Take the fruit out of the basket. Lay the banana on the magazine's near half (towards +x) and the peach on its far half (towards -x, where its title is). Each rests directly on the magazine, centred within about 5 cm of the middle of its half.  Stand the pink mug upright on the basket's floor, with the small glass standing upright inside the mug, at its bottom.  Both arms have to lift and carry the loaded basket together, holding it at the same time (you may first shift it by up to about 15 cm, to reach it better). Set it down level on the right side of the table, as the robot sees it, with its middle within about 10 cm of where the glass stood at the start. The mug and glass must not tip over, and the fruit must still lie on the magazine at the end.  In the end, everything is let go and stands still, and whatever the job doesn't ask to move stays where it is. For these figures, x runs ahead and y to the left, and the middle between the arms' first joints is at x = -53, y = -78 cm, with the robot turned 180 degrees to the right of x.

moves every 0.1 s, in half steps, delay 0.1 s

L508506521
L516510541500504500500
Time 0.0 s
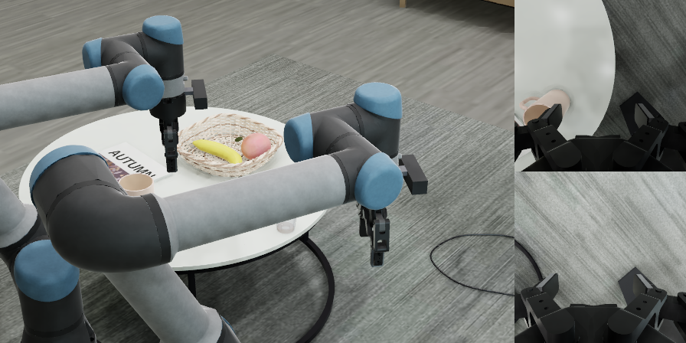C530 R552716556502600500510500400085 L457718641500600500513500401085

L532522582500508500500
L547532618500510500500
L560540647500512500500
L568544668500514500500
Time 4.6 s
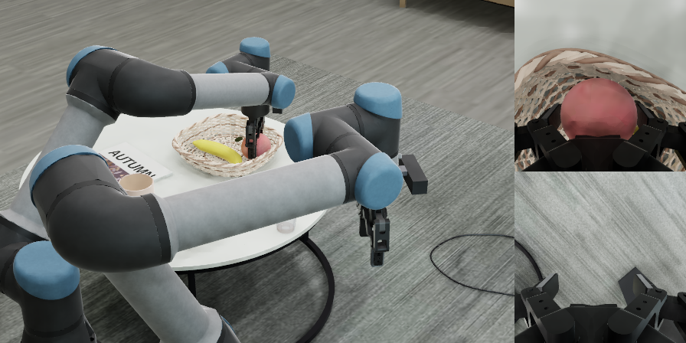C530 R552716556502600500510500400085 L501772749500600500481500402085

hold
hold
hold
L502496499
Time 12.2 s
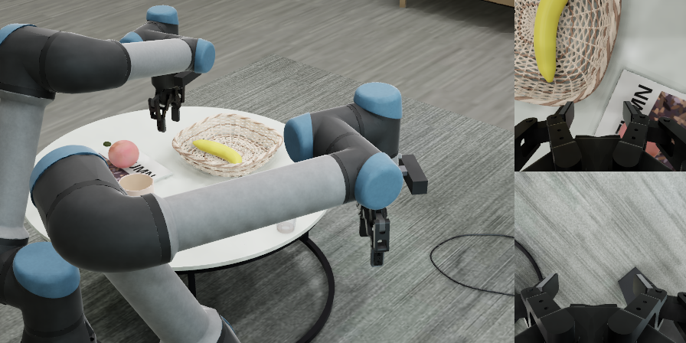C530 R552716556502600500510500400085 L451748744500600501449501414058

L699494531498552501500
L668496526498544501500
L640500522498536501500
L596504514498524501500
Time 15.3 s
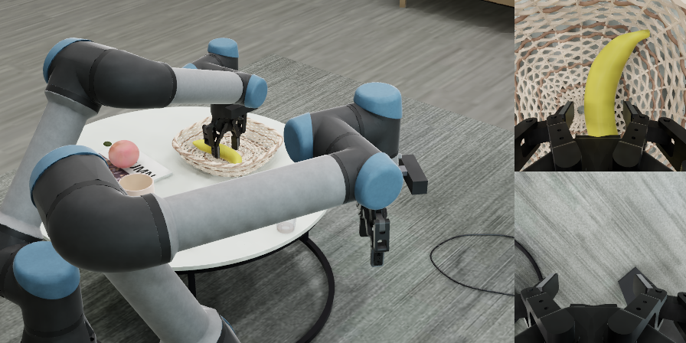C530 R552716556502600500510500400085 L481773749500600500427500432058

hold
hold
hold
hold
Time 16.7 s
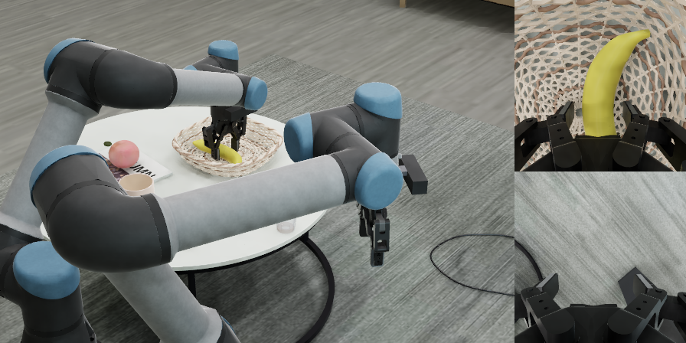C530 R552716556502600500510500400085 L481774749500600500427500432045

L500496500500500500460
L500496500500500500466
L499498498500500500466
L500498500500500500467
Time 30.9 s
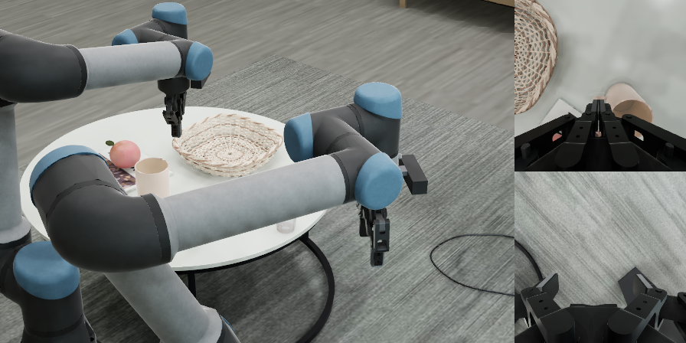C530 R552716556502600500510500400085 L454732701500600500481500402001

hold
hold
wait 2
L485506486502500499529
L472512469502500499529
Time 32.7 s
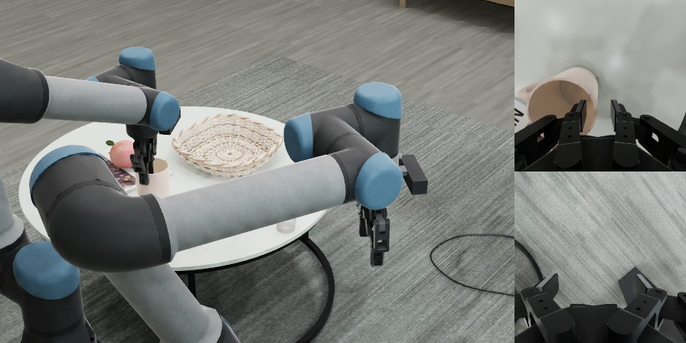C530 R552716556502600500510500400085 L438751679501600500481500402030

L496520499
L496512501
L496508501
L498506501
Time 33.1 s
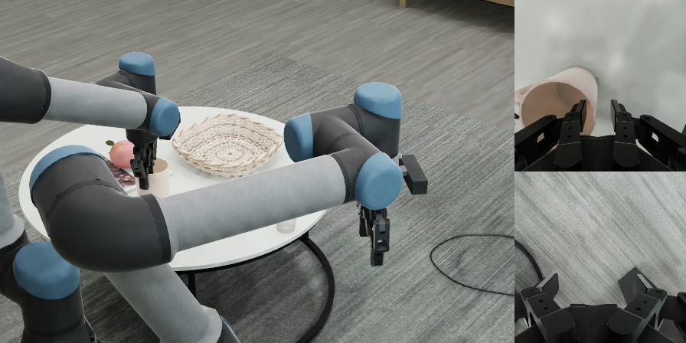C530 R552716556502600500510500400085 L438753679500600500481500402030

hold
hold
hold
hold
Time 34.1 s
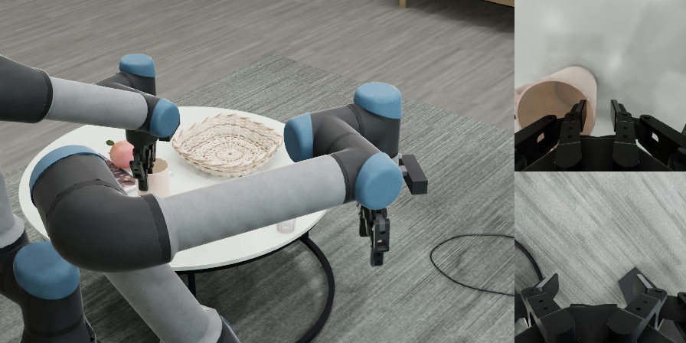C530 R552716556502600500510500400085 L437754679499600499481499402017

L502494501502500499483
L502496501502500499493
L502496501501500498493
L501498502501500498493
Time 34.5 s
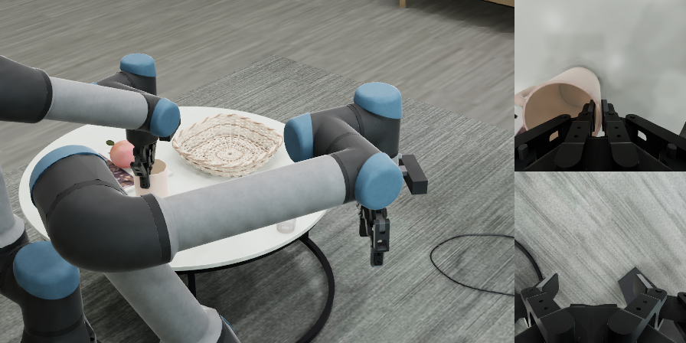C530 R552716556502600500510500400085 L437754679499600500481499402007

hold
hold
hold
hold
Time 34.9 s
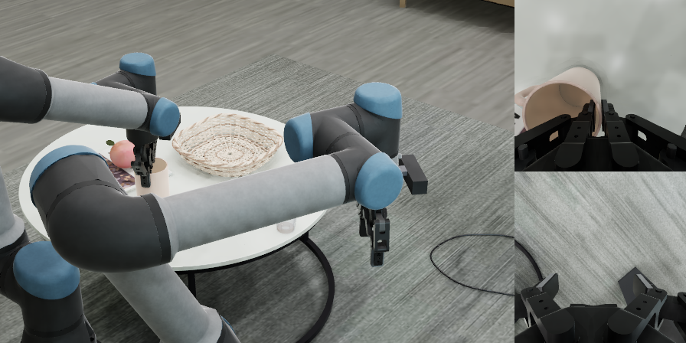C530 R552716556502600500510500400085 L438753679500600500481500402007

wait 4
L502476501
L503450503
L525420536
L547396569
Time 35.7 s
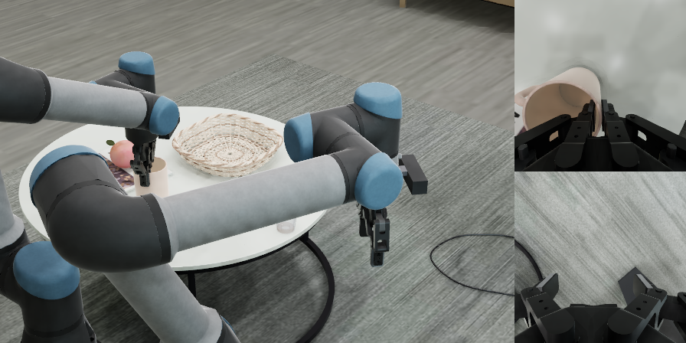C530 R552716556502600500510500400085 L437751679500600500481500402007

L576402609
L595416639
L609438660
L617454672
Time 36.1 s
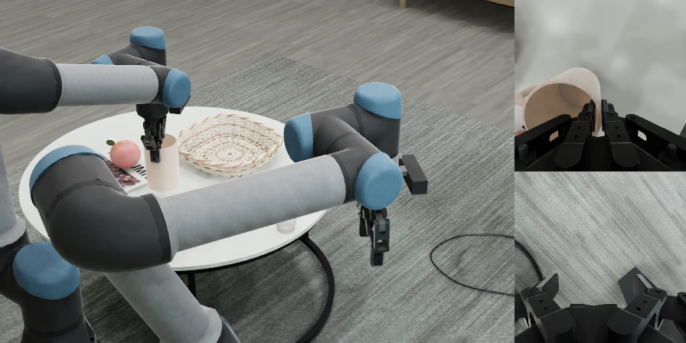C530 R552716556502600500510500400085 L446739692500600500481500402007

L621466679
L622472683
L622480683
L622486683
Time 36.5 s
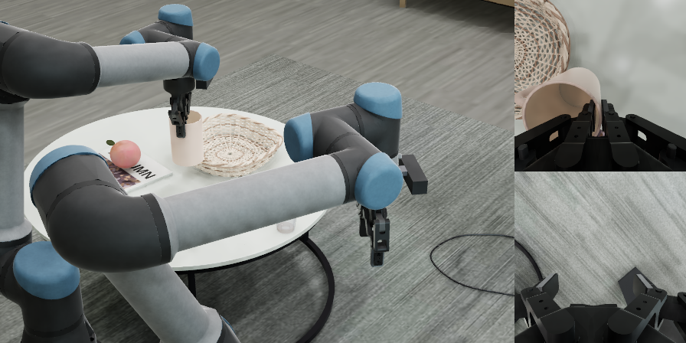C530 R552716556502600500510500400085 L460735713500600500481500402007

L618508676
L614528669
L595564639
L577594613
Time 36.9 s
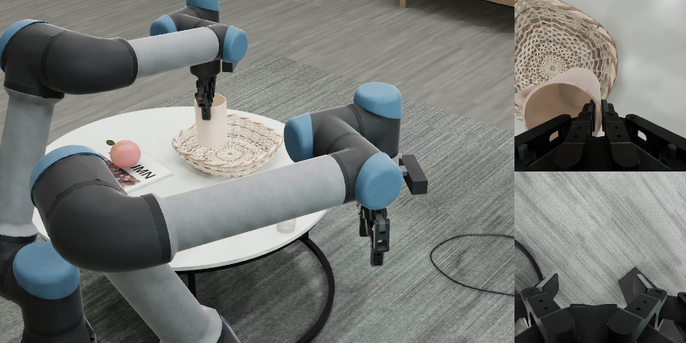C530 R552716556502600500510500400085 L474736734500600500481500402007

L552598577
L533592549
L519576528
L511562516
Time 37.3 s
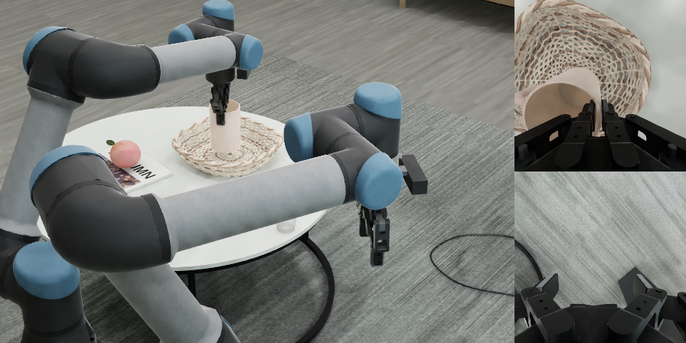C530 R552716556502600500510500400085 L480747742500600500481500402007

L507544508
L503530503
L502520501
L501512502
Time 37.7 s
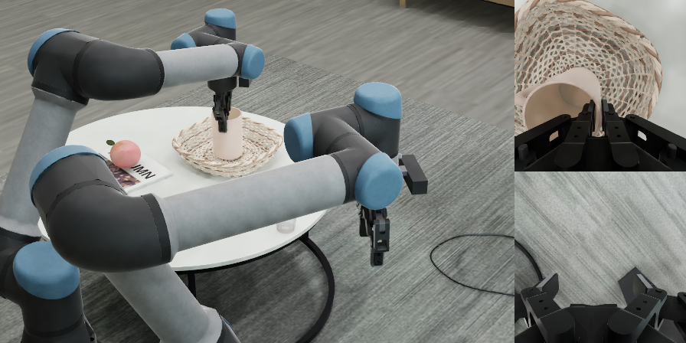C530 R552716556502600500510500400085 L481751743500600500481500402007

L500510500
L500508500
L500506500
L500504500
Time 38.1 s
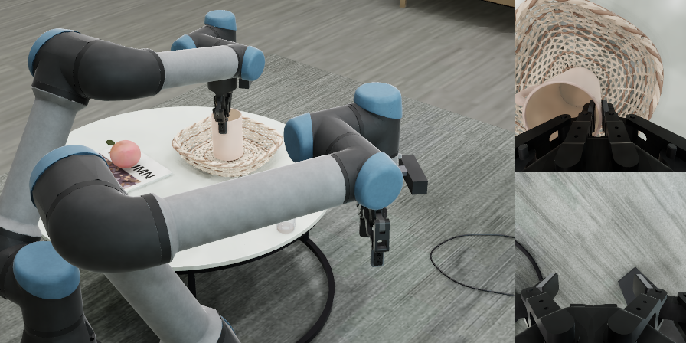C530 R552716556502600500510500400085 L481752743500600500481500402007

hold
hold
hold
hold
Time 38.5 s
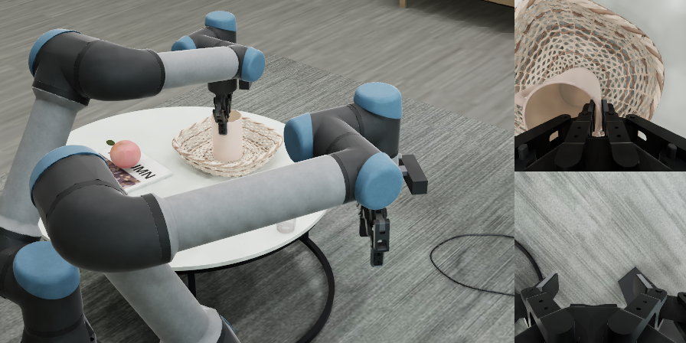C530 R552716556502600500510500400085 L481752743500600500481500402007

L500498500500500500519
L500496500500500500519
L500496500500500500519
L502496499500500500519
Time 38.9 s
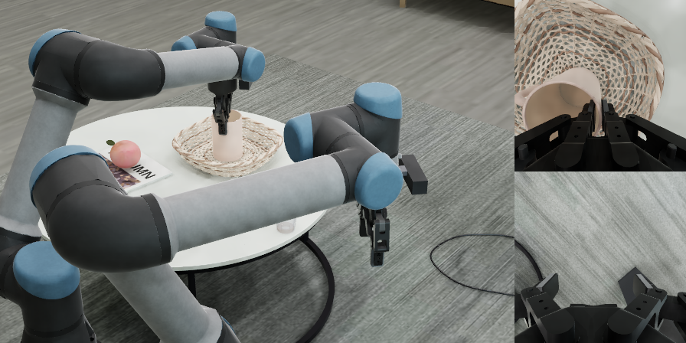C530 R552716556502600500510500400085 L481753743500600500481500402016

L502496501500500500510
L502496501
hold
hold
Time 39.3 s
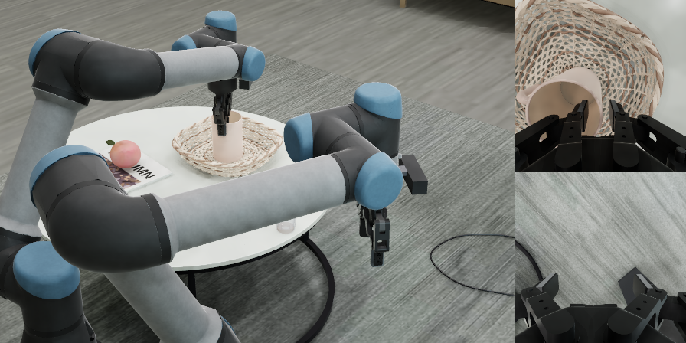C530 R552716556502600500510500400085 L481752743500600500481500402026

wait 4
L500476500
L500450500
L517432466498498501494
L536418431498496501494
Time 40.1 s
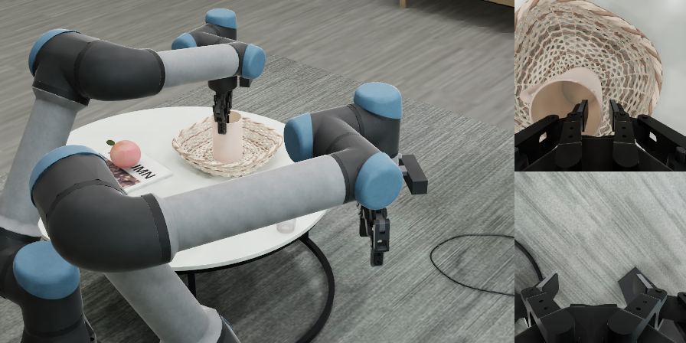C530 R552716556502600500510500400085 L481749743500600499481499402026

L560442384496492501494
L577468350496490499490
L588498324494488500500
L594516310494488500500
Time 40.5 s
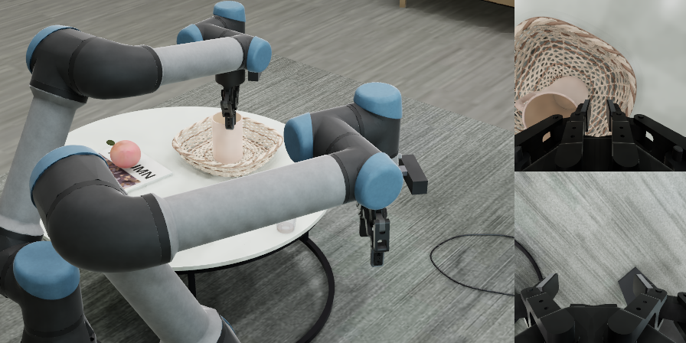C530 R552716556502600500510500400085 L488743730499600498484498401020

L599528304492488500500
L600532300492488500500
L600536300492486500500
L600536300492486500500
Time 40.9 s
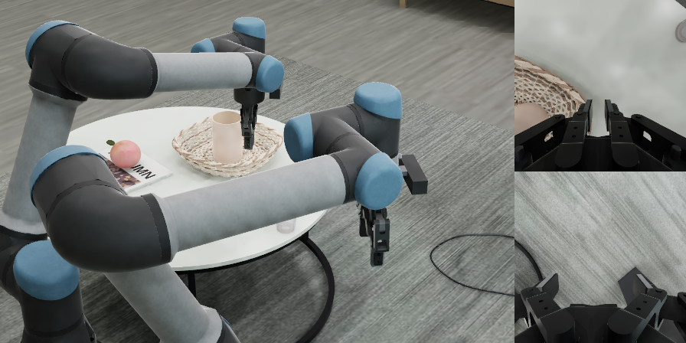C530 R552716556502600500510500400085 L500747707499600494490494401016

L598536302492486500500
L596536303492486500500
L582530332494488500500
L567524359496490499500
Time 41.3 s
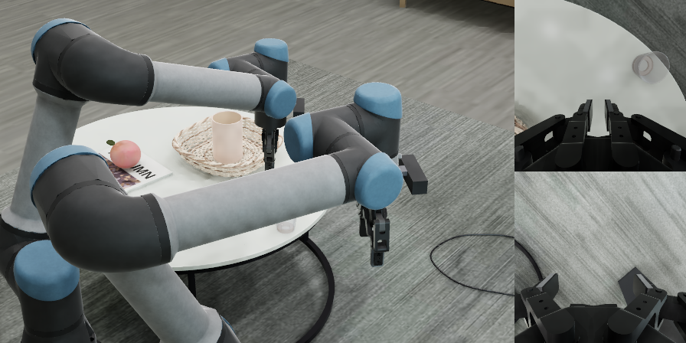C530 R552716556502600500510500400085 L513752684499600491495491401016

L545516404498494499500
L526508438
L513502465
L505498482
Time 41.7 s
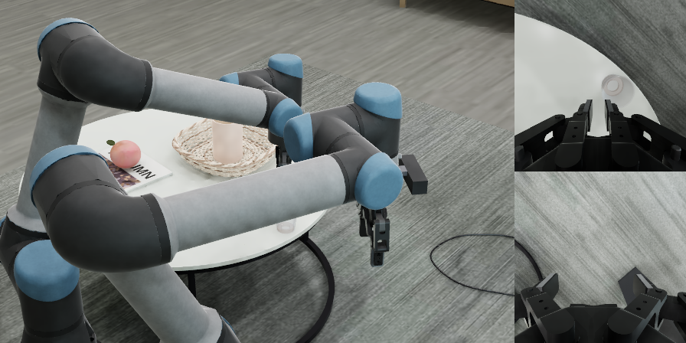C530 R552716556502600500510500400085 L518754673499599490498490401016

L501498489
L500496494
L499496496
hold
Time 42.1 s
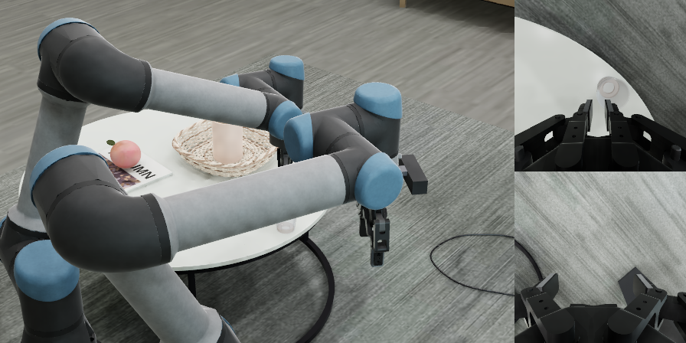C530 R552716556502600500510500400085 L518754672500599490498490401016

hold
hold
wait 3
L501520504498500501506
L504538505498500501506
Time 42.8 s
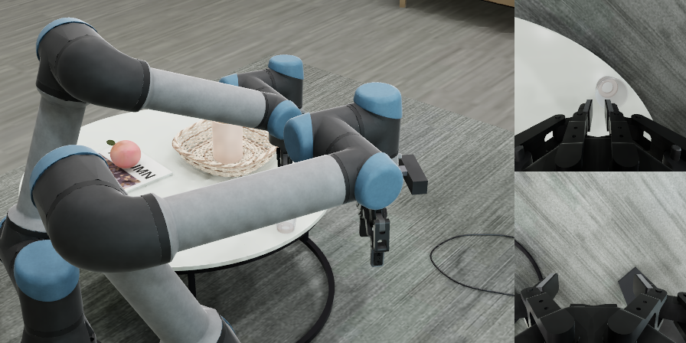C530 R552716556502600500510500400085 L518754671500599490498490401016

L504552505498500501506
L502560501501500502506
L500560500
L499558498
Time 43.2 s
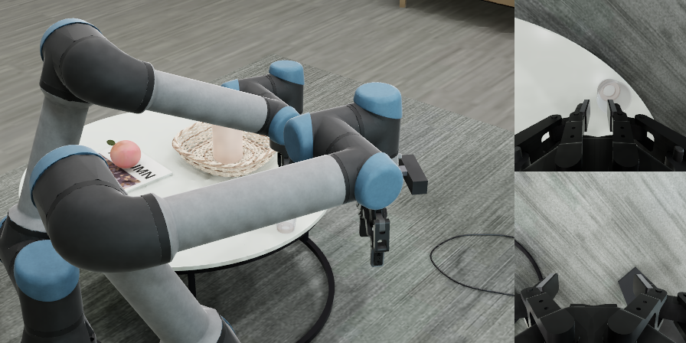C530 R552716556502600500510500400085 L519759672500599490498490401022

L499546498
L499534498
L499522498
L499516498
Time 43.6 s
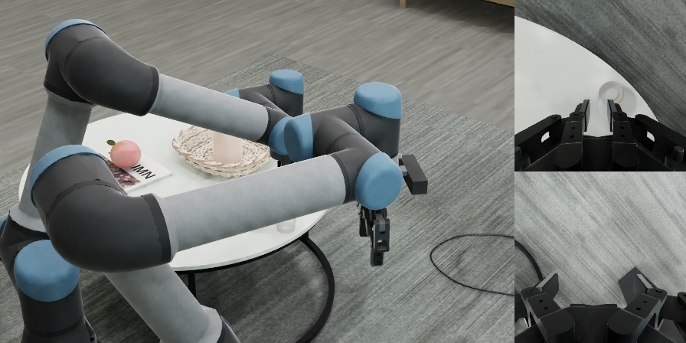C530 R552716556502600500510500400085 L519763672500599490498490401022

L499510498
L500506500
hold
hold
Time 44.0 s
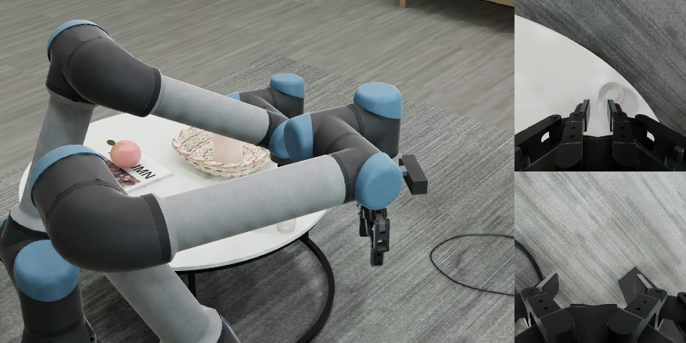C530 R552716556502600500510500400085 L519765671499599490498490401022

hold
L500496500
L500496500
L500494500
L501494502
L502494501
L502494501
L502496501
hold
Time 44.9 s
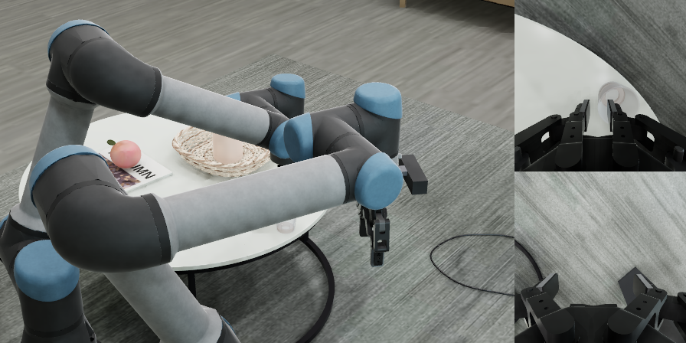C530 R552716556502600500510500400085 L519765671499599490498490401022

hold
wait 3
L500498500500500500478
L500498500500500500478
L500498500500500500478
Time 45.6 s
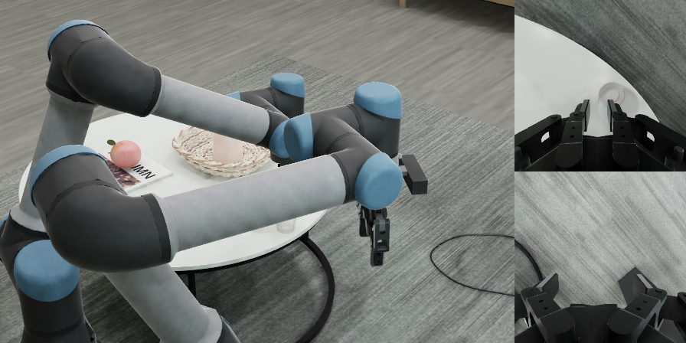C530 R552716556502600500510500400085 L519764672499599490498490401022

hold
L498500501498500501491
L498500501498500501494
L498500501500500500494
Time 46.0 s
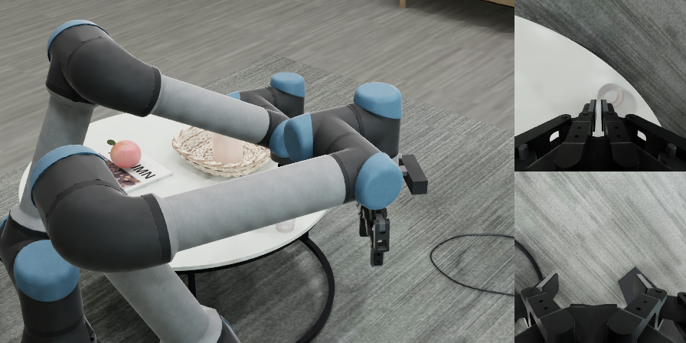C530 R552716556502600500510500400085 L519764672499599490498490401006

L498500501500500500494
hold
L499480502
L499458502
L488422529504500499494
L476392555506500500494
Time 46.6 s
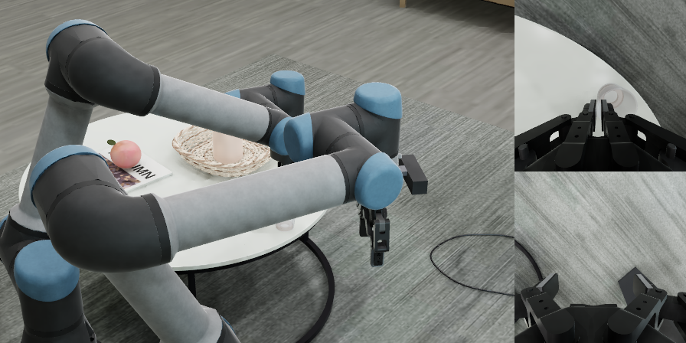C530 R552716556502600500510500400085 L519761672499599490498490401006

L459384593510500499494
L447386624515500500494
L435400648516500499494
L427412663518500499494
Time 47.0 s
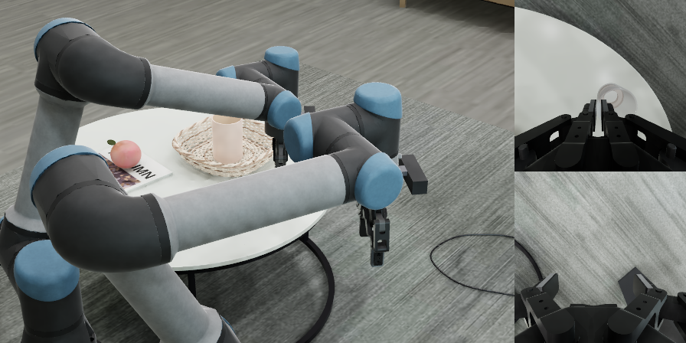C530 R552716556502600500510500400085 L514748683500600494498494400006

L423420672518500499494
L421428677521500500494
L421434679519500501494
L421436679519500501494
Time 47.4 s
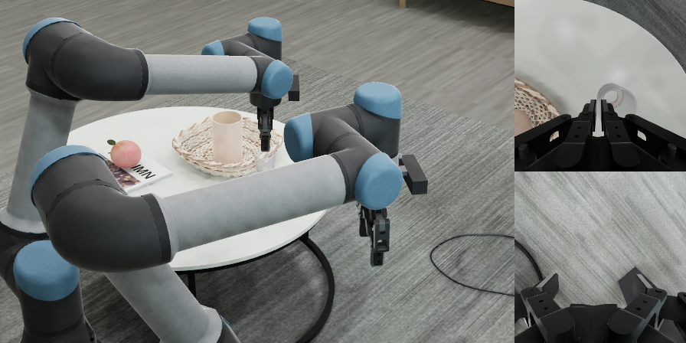C530 R552716556502600500510500400085 L505738704500600502498502400006

L422438681519500501494
L420440682519500501494
L420440682521500500494
L420440682521500502494
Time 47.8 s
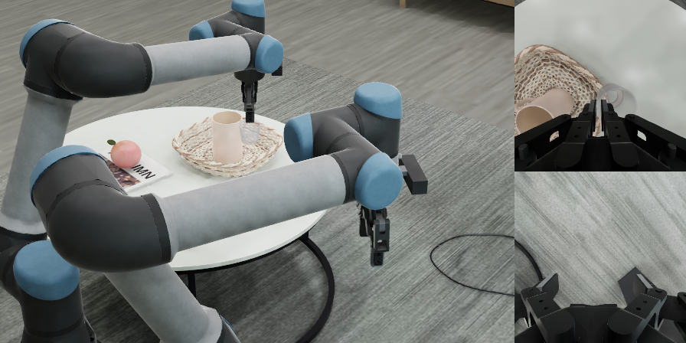C530 R552716556502600500510500400085 L496730725501599510498510401006

L421454679520500503494
L423466677519500501494
L437496641515500502494
L452524606511500501494
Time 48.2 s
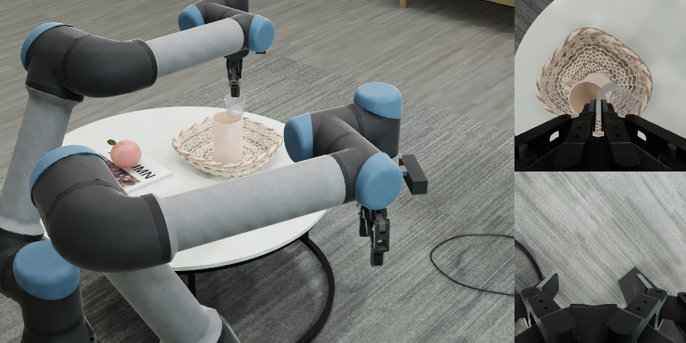C530 R552716556502600500510500400085 L487724746501598519498519402006

L470530567506500500494
L484528538
L492522521
L497514511
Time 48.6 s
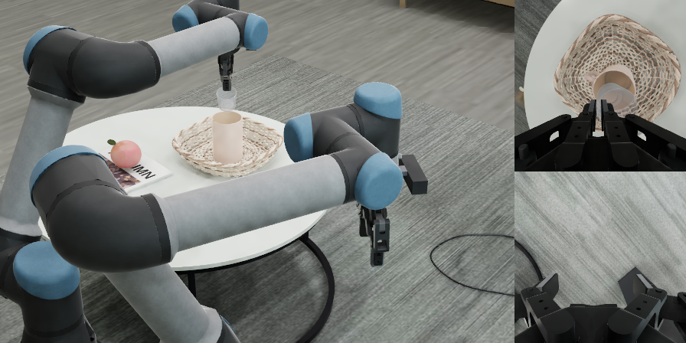C530 R552716556502600500510500400085 L483726754501598521498521402006

L500512506
L501508504
L501506502
hold
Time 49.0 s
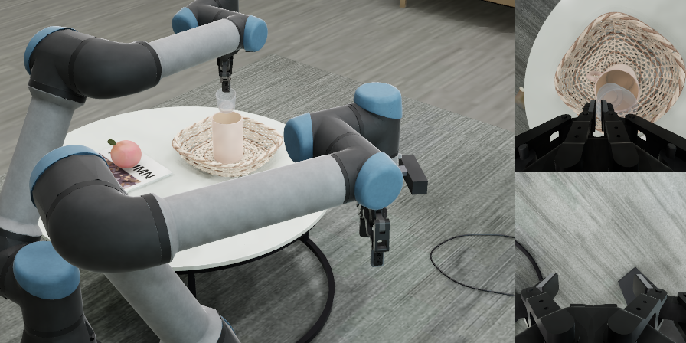C530 R552716556502600500510500400085 L483727755501598521498521402006

hold
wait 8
L500512500
L500526500
L500546500
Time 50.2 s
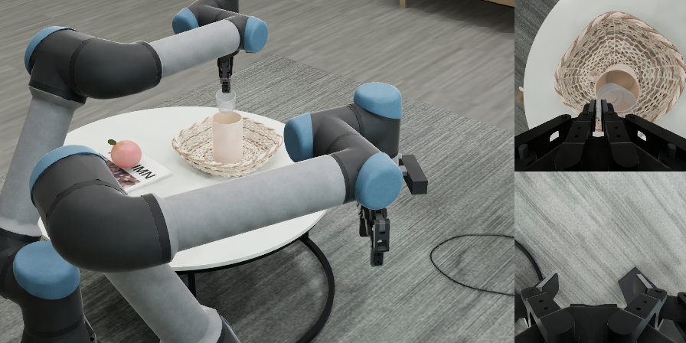C530 R552716556502600500510500400085 L483728755501598521498521402006

L499562498
L499574498
L499584498
L500588500
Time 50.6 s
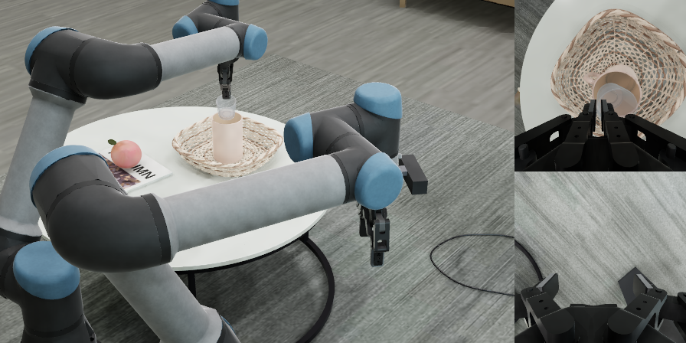C530 R552716556502600500510500400085 L483733755501598522498522402006

L500590500
L499586498
L499582498
L499572496
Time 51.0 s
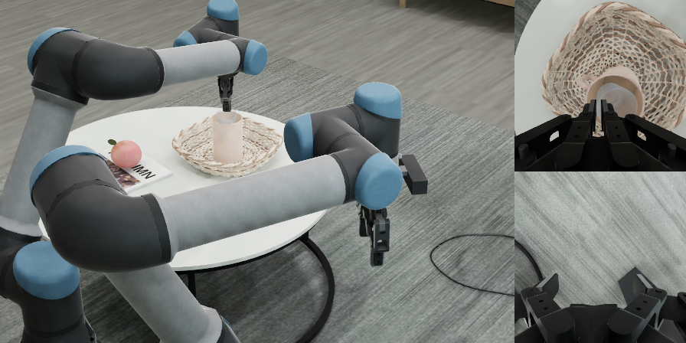C530 R552716556502600500510500400085 L483743755501598522498522402006

L498564494
L500558494
L500552494
L500542494
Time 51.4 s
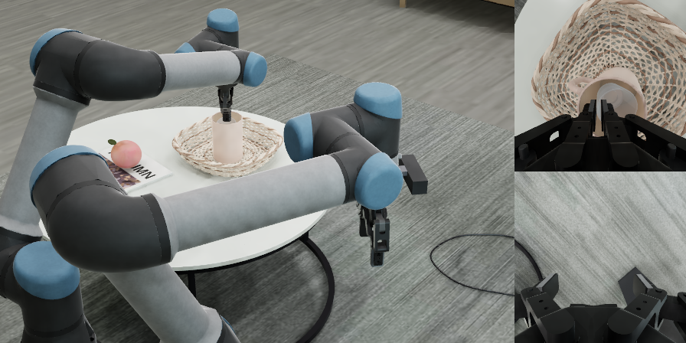C530 R552716556502600500510500400085 L483750755501598522498522402006

L501532496
L501522496
L501516498
L501514498
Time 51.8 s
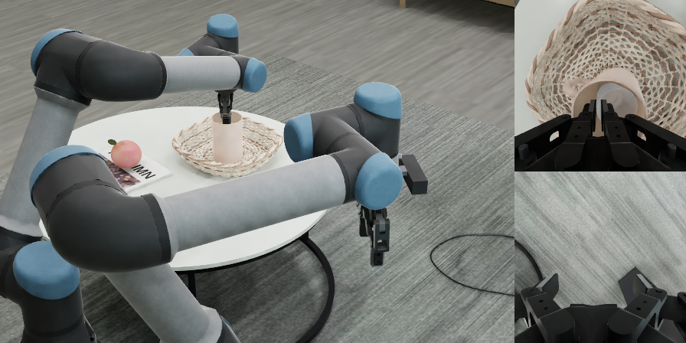C530 R552716556502600500510500400085 L482752754501598522498522402006

L501512498
L501512498
L501508498
L501506498
